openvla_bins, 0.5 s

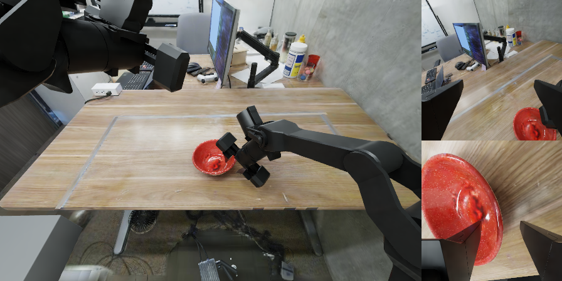R 75 88 592, -33 43 84, 69 72 -9, 46. L -95 -176 339, 40 -41 82, 85 51 -16, 86. Camera 544, -1 -69 -72

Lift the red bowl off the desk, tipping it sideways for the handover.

126 130 134 128 128 128 142 128 128 128 128 128 128 255
